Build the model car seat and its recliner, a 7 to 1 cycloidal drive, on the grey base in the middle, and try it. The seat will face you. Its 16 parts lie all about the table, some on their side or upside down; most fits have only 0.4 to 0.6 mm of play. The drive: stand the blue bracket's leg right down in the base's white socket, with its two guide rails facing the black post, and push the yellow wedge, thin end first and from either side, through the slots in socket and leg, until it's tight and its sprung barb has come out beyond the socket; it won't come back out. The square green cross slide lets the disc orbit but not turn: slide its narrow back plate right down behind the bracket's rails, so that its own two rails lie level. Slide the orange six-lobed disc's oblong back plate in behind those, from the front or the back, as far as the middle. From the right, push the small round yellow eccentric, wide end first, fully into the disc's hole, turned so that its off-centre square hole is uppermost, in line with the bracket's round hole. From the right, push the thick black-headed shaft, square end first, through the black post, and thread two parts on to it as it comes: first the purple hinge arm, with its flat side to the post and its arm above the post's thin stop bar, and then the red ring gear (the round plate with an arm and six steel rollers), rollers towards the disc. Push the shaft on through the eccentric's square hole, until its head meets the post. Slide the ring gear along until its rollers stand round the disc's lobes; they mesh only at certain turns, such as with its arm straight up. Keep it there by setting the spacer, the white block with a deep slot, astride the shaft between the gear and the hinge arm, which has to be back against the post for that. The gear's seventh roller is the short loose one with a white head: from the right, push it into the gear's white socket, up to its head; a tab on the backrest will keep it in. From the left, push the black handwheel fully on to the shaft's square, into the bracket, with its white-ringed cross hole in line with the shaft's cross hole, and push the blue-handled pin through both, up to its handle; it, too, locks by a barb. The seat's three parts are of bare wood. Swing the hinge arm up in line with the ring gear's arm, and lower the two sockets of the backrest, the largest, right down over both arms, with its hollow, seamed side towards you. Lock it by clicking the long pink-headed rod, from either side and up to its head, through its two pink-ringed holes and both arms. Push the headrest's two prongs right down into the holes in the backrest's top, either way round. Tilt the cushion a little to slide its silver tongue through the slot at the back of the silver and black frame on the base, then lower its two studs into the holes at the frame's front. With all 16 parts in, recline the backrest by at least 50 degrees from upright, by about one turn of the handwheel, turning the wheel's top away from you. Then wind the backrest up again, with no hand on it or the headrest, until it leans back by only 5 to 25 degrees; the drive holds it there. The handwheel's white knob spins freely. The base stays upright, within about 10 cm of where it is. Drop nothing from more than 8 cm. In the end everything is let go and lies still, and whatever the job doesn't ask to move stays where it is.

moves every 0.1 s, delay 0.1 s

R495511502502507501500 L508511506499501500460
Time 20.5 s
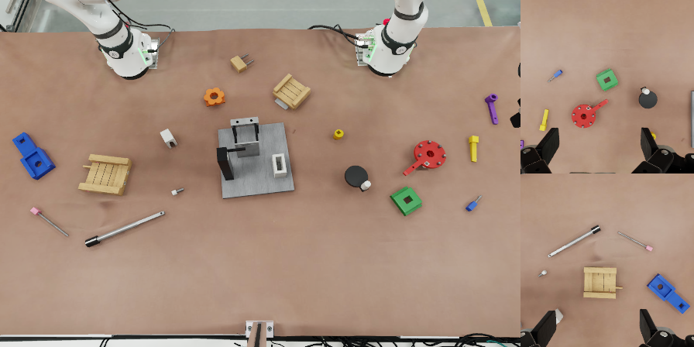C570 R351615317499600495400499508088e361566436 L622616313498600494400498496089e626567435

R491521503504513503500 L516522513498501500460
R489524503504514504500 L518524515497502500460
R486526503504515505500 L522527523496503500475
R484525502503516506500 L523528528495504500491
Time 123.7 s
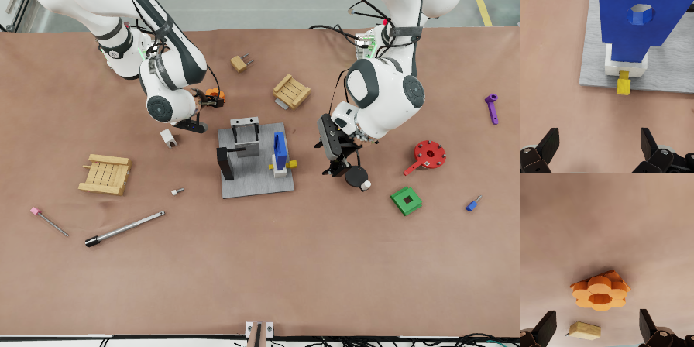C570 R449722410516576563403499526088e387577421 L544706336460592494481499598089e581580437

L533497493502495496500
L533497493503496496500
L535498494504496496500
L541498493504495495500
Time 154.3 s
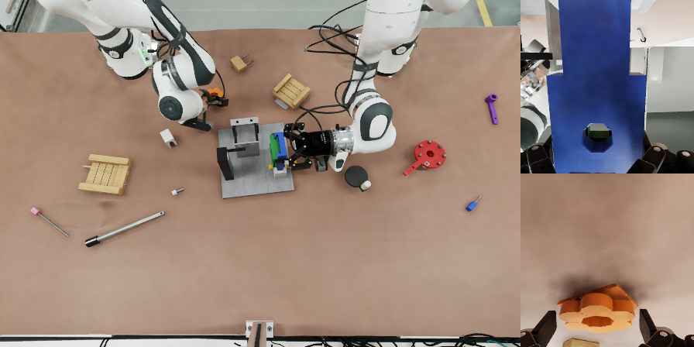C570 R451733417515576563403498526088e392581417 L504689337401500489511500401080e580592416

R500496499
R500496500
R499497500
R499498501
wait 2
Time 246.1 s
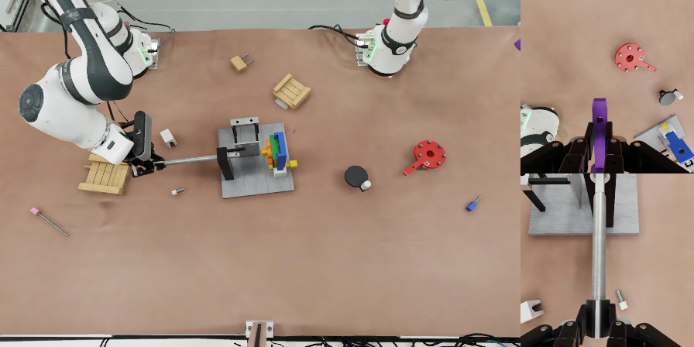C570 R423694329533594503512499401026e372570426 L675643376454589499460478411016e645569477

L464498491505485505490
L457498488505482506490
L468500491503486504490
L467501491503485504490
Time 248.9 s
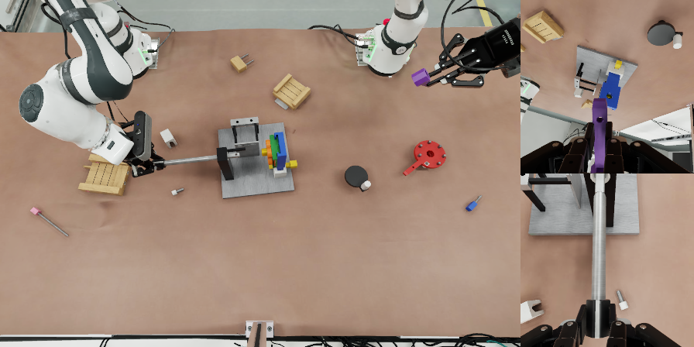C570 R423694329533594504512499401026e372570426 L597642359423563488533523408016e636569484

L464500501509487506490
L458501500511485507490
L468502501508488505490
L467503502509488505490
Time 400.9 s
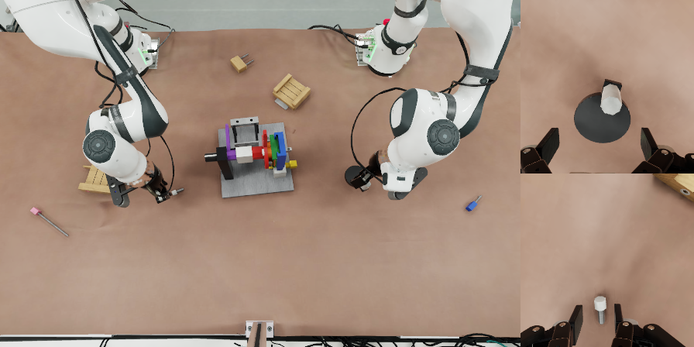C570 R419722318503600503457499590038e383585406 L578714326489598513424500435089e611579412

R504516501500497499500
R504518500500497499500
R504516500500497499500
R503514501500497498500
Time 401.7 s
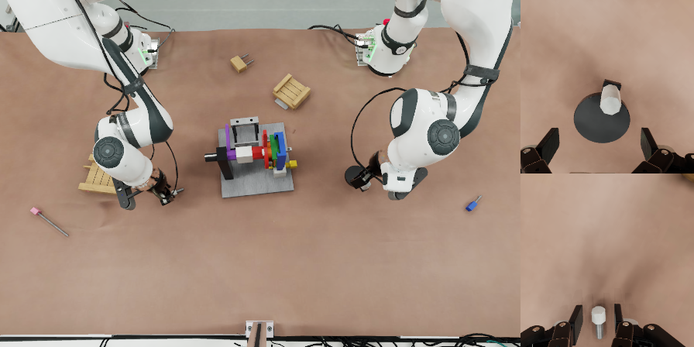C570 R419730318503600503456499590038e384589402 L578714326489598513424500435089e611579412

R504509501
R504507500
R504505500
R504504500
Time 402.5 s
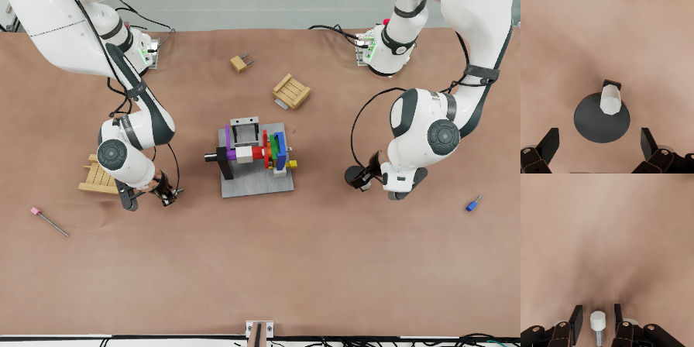C570 R420733318503600503456499590038e385591401 L578714326489598513424500435089e611579412

R503501501
R502501500
hold
hold
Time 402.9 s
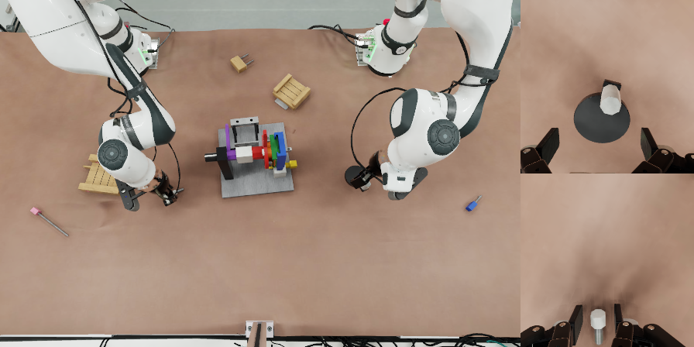C570 R420733318503600503454499589038e384591401 L578714326489598513424500435089e611579412

hold
R502499501
R502499501501501500462
R502499501501501500462
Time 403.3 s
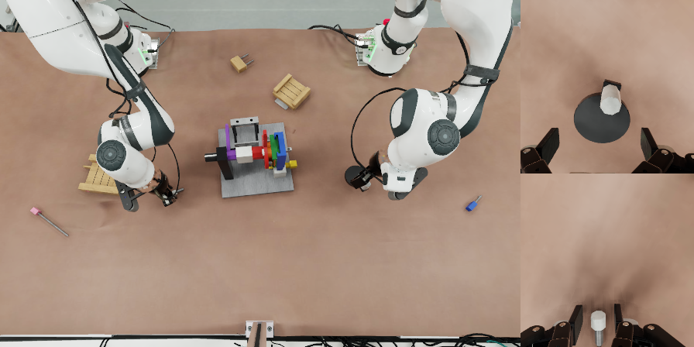C570 R420733318504600503454499589037e384591400 L578714326489598513424500435089e611579412

R501500501501501500463
R501500501501501500480
R500500502501500500485
R500500502501500500485
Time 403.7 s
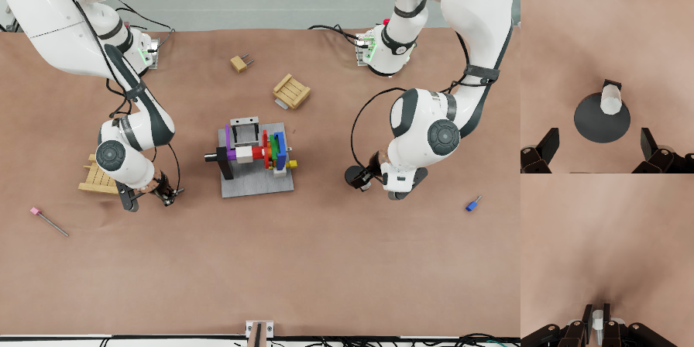C570 R420733317505600503455500589015e384591400 L578714326489598513424500435089e611579412

R500500502501500501485
hold
hold
hold
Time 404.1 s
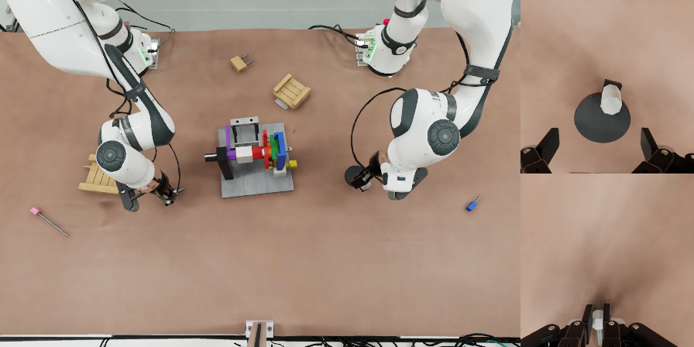C570 R421733318505600504454499589015e384591400 L578714326489598513424500435089e612579412

hold
R498500499
R498500499
hold
hold
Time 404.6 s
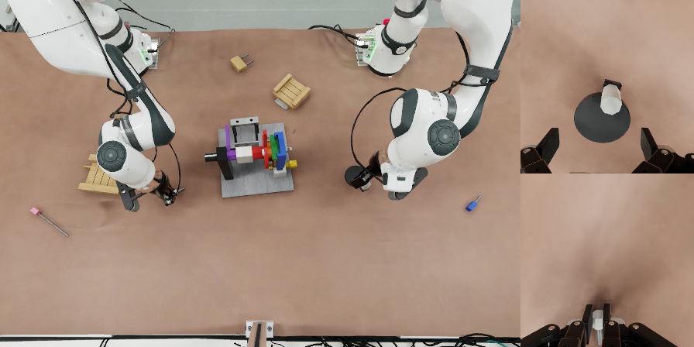C570 R421733318504600504454498589015e384591400 L578714326489598513424500435089e612579412

hold
hold
R500483500
R500467500
R502445501499503498490
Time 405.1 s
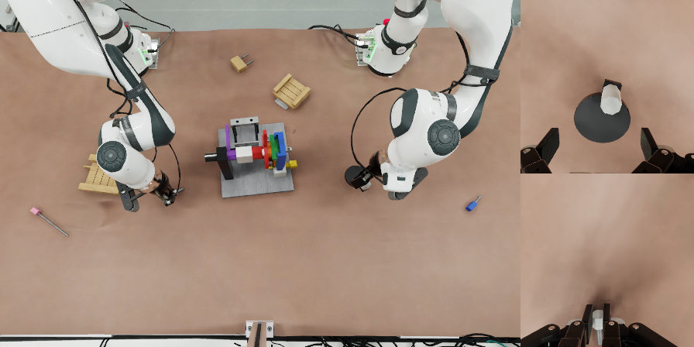C570 R421733317504600504454498589015e384590401 L578714326489598513424500435089e612579412

R503427504499506497490
R504415508499508496490
R505411511499509495490
R508414514499509495490
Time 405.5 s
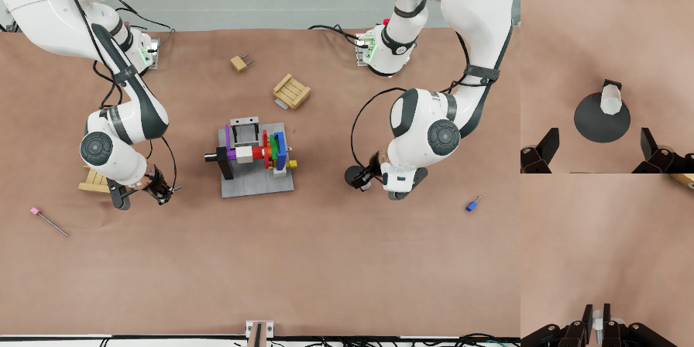C570 R423715315506600503459500591015e382584407 L578714326489598513424500435089e612579412

R510419516499509495490
R522428519500509495490
R532435521500509495490
R540451521500508496490
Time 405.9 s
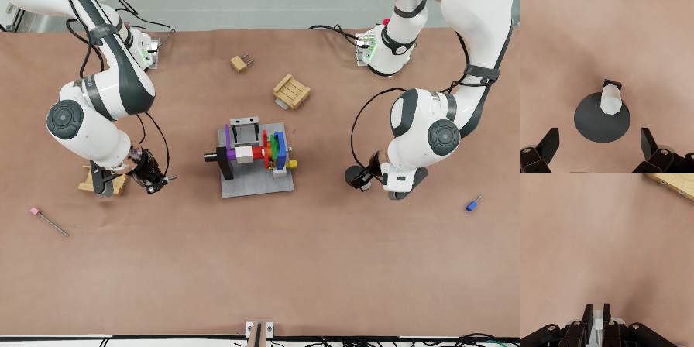C570 R428692317511599502467502594015e379576417 L578714326489598513424500435089e612579412

R544464519500507496490
R544474517500506496490
R543483515500506496490
R543486515500507496490
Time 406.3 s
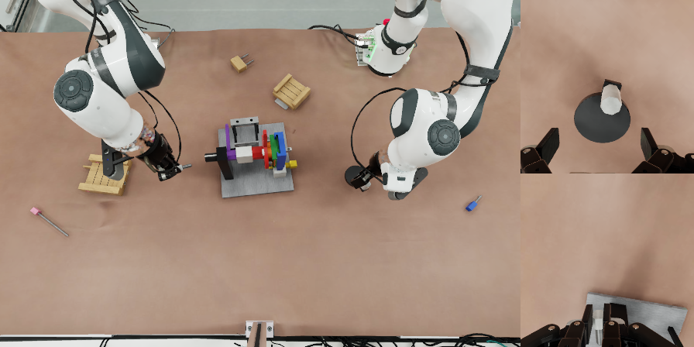C570 R442681321514599500473504596015e380574422 L578714326489598513424500435089e612579412

R544489514500507496490
R532491509499505497490
R533494507499505496490
R536497505499505496490
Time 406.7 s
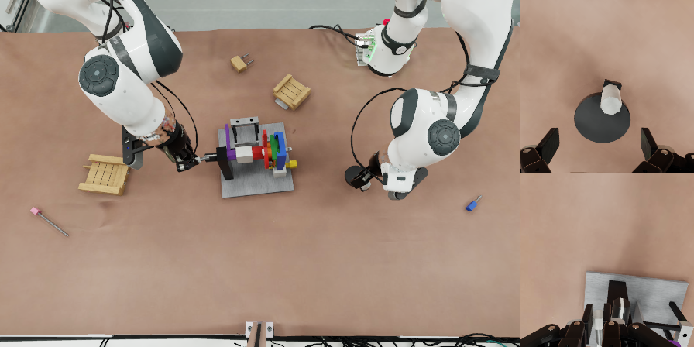C570 R454679326516599500478503598015e383574423 L578714326489598513424500435089e612579412

R543498505498506496490
R535500502498505496490
R538501502498505496490
R540501502498505496490
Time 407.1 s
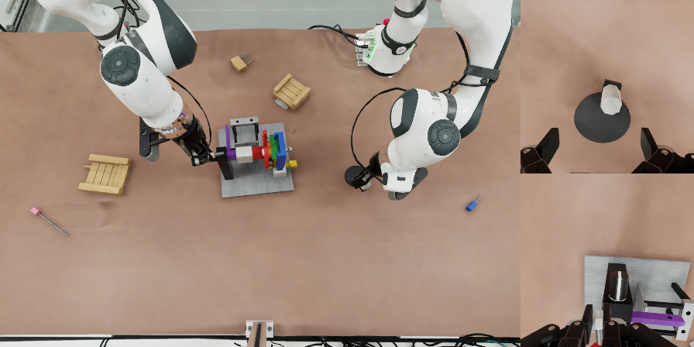C570 R464678329519598499483504598015e385574423 L578714326489598513424500435089e612579412

R545501503498506496490
R536500501499505497490
R533503500499504497490
R529504498498503497490
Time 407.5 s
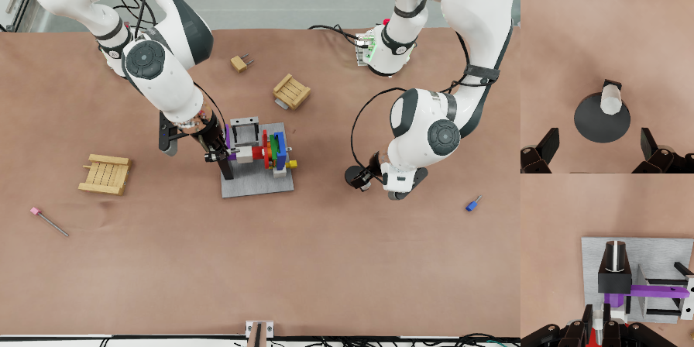C570 R475679332521598498487504599015e389576422 L578714326489598513424500435089e612579412

R527505497498503497490
R526505498498503498490
R522503498498503498490
R517504496498502498490
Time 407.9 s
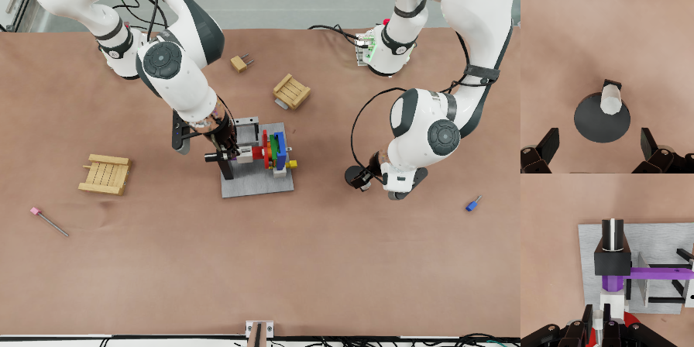C570 R482681333522597498490504599015e391578421 L578714326489598513424500435089e612579412

R513505495498501499490
R510506494
R509506494497501499490
R509507494497501499490
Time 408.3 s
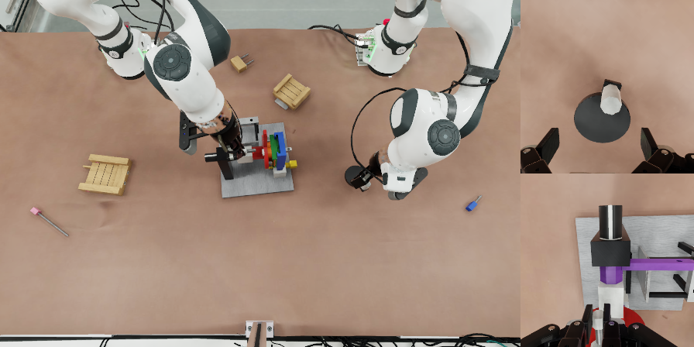C570 R485682333523597498490504599015e393580420 L578714326489598513424500435089e612579412

R509507495497501499490
R508504495
R506501495
R504499494
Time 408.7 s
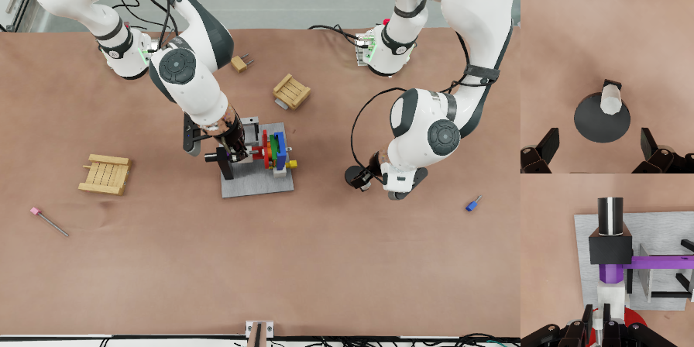C570 R487685334523597498491504599015e394581419 L578714326489598513424500435089e612579412

R503498494
R503498494
R503498494
R502499495
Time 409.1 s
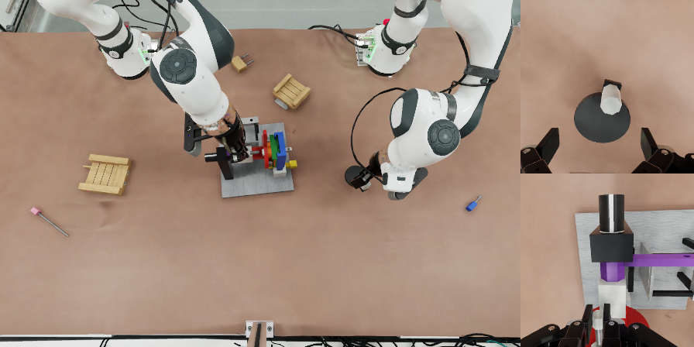C570 R488685333523597497491505599015e395581419 L578714326489598513424500435089e612579412

R500500496
R499500497
R498500498
R498500499
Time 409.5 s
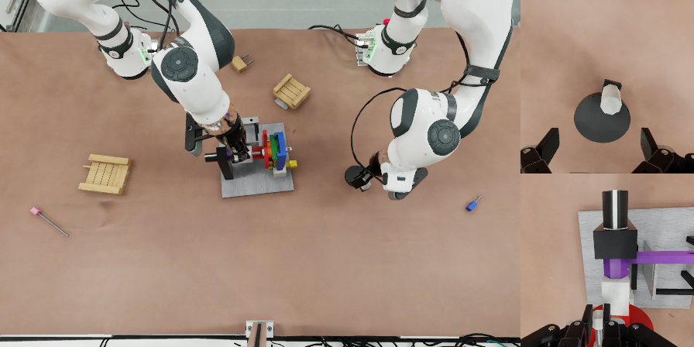C570 R488684332524597496491506599015e395581419 L578714326489598513424500435089e612579412

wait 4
R500501501
R500501502500500501490
R501501502
R501501502
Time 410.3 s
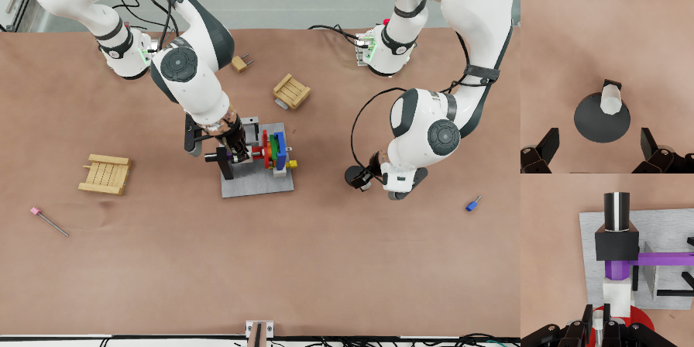C570 R488684332523597496491507599015e394581419 L578714326489598513424500435089e612579412

R502501502
R502500502
R502500501
R503500501
R502500501
R502500501
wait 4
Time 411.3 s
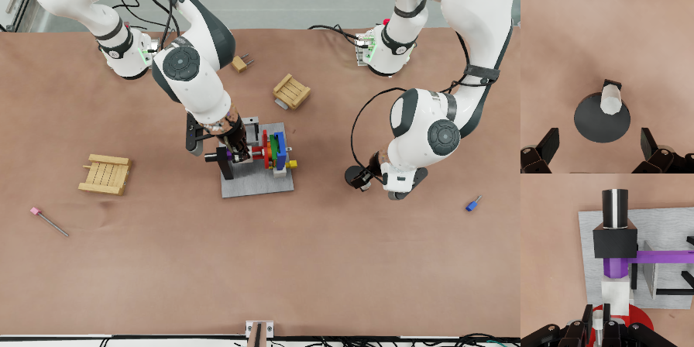C570 R489685333523597495491507599015e395581419 L578714326489598513424500435089e612579412

hold
hold
R498500499
R498500500
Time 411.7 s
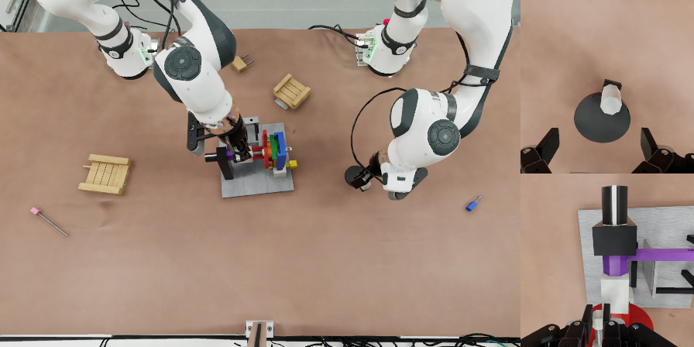C570 R489685333523597495491507599015e395581419 L578714326489598513424500435089e612579412

hold
hold
R500500501
R502500501
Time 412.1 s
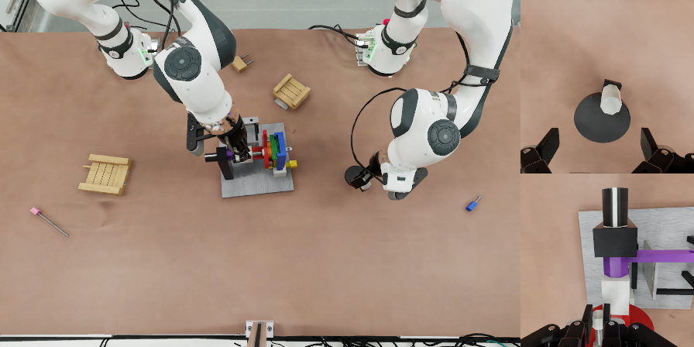C570 R489685333523597495491507599015e395581419 L578714326489598513424500435089e612579412

R503500500
R503500500
R503500500
R503500500
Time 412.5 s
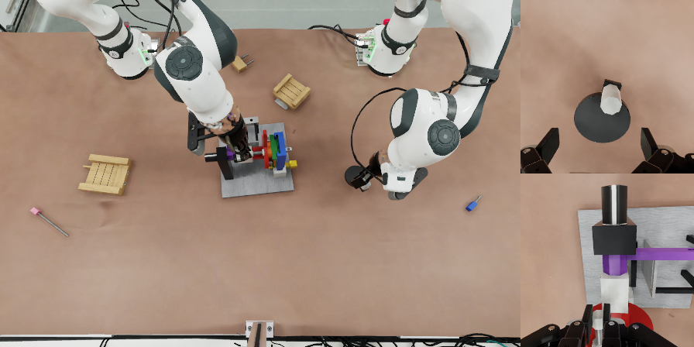C570 R489685333523597496491506599015e395581419 L578714326489598513424500435089e612579412

R503501500
R503501500
R504501500
R504500500
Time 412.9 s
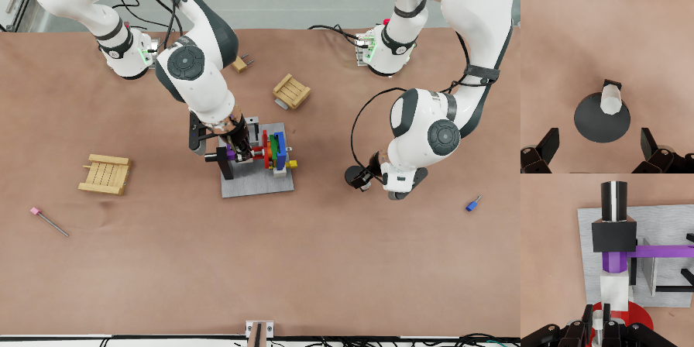C570 R490685333523597496491506599015e396582419 L578714326489598513424500435089e612579412

R503500500
hold
hold
hold
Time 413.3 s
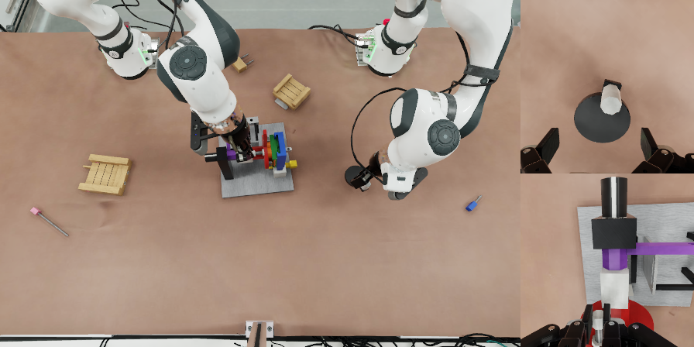C570 R491685333523597496491506599015e396582418 L578714326489598513424500435089e612579412

hold
R503500500
R506500501499499500490
R509500501
R510500501
R510500501
R510500501
